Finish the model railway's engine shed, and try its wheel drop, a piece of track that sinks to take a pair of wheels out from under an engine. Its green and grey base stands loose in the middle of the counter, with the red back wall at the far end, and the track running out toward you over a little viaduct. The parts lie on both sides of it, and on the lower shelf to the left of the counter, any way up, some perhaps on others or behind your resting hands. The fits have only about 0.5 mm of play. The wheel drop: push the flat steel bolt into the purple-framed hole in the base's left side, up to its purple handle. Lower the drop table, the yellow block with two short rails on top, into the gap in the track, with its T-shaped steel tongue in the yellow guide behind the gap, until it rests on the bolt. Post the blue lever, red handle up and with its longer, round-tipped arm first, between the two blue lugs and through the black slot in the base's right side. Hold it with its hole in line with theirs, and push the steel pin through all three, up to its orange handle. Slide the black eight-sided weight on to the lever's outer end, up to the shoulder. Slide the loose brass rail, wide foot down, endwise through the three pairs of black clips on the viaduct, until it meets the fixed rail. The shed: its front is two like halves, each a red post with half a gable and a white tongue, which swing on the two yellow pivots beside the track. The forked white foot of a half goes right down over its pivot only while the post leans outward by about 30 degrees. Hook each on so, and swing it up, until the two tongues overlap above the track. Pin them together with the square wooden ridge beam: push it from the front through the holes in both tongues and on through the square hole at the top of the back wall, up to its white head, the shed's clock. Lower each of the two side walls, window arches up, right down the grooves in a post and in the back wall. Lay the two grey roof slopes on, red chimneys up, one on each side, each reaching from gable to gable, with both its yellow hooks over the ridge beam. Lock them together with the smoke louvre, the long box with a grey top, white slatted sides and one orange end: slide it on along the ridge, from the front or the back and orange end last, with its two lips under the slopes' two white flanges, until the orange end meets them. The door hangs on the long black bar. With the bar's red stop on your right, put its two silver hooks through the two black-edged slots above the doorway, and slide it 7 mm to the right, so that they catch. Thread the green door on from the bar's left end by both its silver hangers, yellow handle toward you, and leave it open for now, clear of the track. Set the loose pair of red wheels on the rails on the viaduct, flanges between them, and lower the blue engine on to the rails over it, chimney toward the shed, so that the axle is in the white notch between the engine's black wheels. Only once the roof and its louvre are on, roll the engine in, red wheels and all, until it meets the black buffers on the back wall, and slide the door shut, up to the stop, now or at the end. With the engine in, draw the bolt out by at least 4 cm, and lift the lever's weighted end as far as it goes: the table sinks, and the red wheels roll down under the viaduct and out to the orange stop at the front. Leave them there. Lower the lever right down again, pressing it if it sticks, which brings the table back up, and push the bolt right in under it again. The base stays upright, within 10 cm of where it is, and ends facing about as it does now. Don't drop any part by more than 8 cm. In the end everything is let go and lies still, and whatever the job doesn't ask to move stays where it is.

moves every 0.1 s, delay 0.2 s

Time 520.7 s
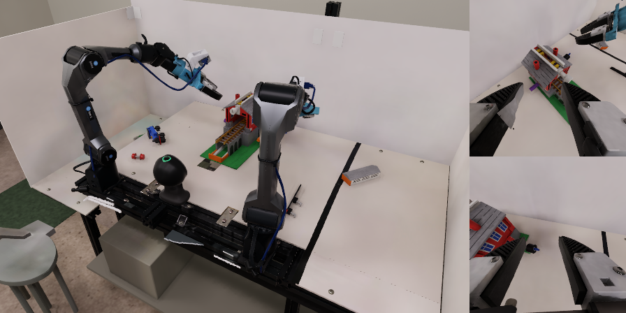C535 R555639513518560578597502476062 L485626531575563521527500404069

R536506481507517499500
R536507479506518499500
R536507477506518498500
R535508477505517498500
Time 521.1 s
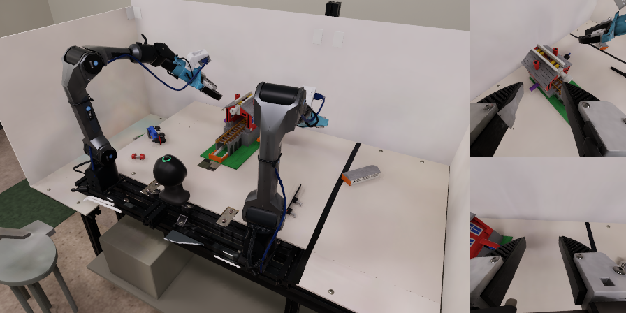C535 R564644508530557576592502462062 L485626531575563521527500404069

R534509474504518498500
R534510472503518498500
R533511471503518498500
R532512468502518498500
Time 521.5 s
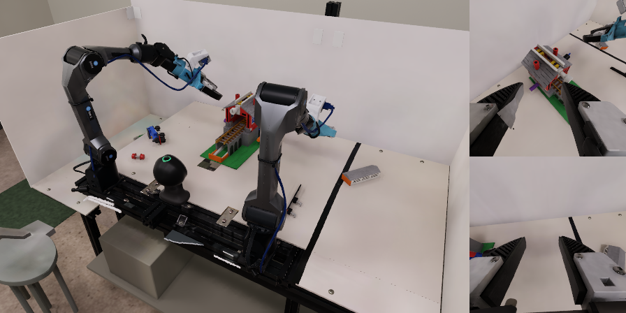C535 R575648499546554571583504444062 L485626531575563521527500404069

R531513466501518497500
R529512467501518498500
R529512465501518498500
R528512463501518498500
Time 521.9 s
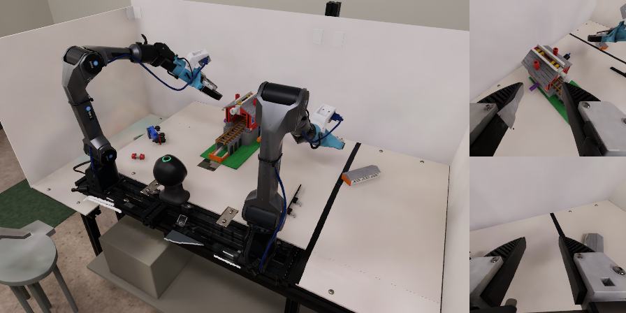C535 R582651491557552563573503431062 L485626531575563521527500404069

R526511463500518498500
R524511462500518498500
R522510463500517498500
R519509466499515497500
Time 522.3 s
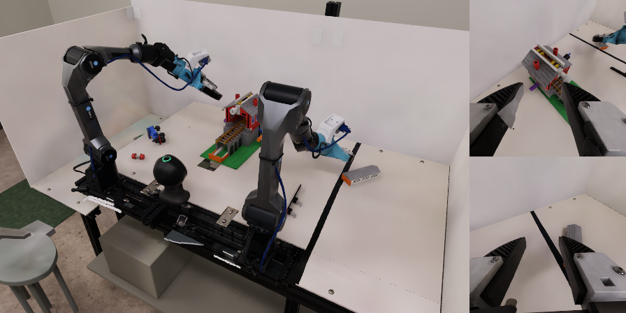C535 R590656480568551552559503419062 L485626531575563521527500404069

R516507471500513498500
R511503480500509498500
R512504486500507498500
R514505490500505498500
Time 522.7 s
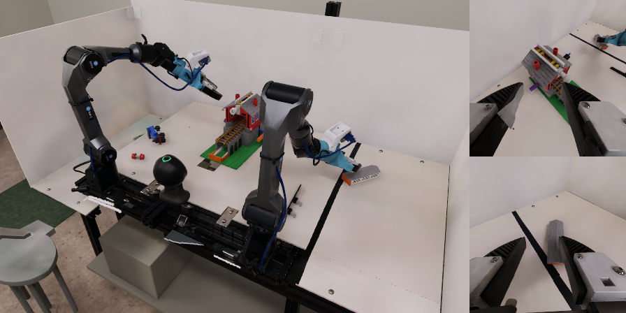C535 R596659470576551540546501411062 L485626531575563521527500404069

R514505492500505498500
R514503494500504498500
R513500496500503498500
R513499497500503497500
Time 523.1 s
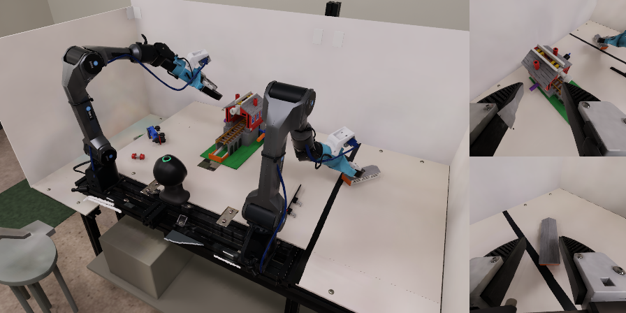C535 R599662467578552535540501409062 L485626531575563521527500404069

R512499498500503497500
R512500498501503497500
R510498498501502497500
R508496498501502497500
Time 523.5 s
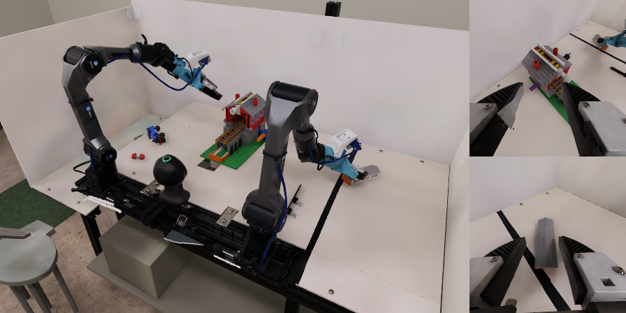C535 R601664466579552533538501408062 L485626531575563521527500404069

R506495499
R505495499
R505495500
R505495500
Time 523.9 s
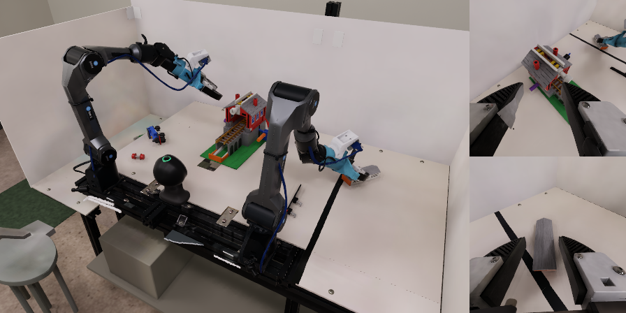C535 R602664465579551532537501407062 L485626531575563521527500404069

R504496500
R502497499
hold
hold
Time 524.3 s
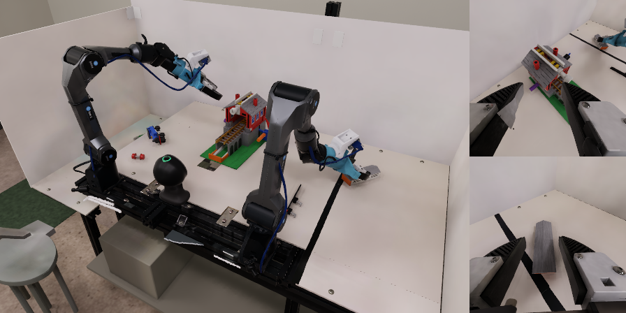C535 R603663466581550532537500407062 L485626531575563521527500404069

hold
R507504503
R512508505
R515509506
R513508506
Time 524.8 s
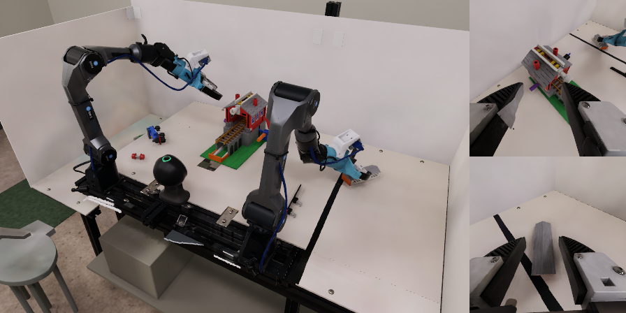C535 R605664466581549531536500407062 L485626531575563521527500404069

R510506505
R507505505
R506505505
R506505505
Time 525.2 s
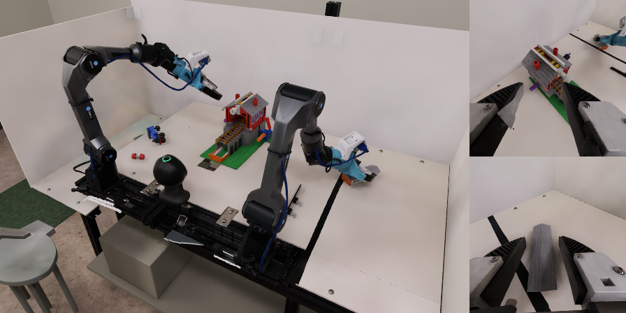C535 R609666467581549531536500407062 L485626531575563521527500404069

R506505504
R506505504
R503504503
R501503502
